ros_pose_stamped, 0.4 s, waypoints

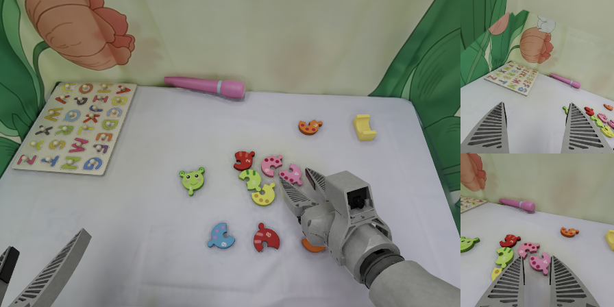R 530 -121 47, 78 28 -55, 34 -94 0, 51. L 350 273 156, 92 4 -39, 16 -94 29, 119. Camera 268 -11 562, 52 5 -85, 5 -100 -3
right_pose: {position: {x: 0.5296, y: -0.1210, z: 0.0473}, orientation: {x: -0.868, y: -0.154, z: -0.466, w: 0.081}}
right_gripper: {position: 0.0511}
left_pose: {position: {x: 0.3496, y: 0.2734, z: 0.1560}, orientation: {x: 0.821, y: 0.150, z: 0.545, w: 0.078}}
left_gripper: {position: 0.1192}

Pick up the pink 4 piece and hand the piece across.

right_pose: {position: {x: 0.5413, y: -0.1230, z: 0.0497}, orientation: {x: -0.864, y: -0.155, z: -0.472, w: 0.081}}
right_gripper: {position: 0.0510}
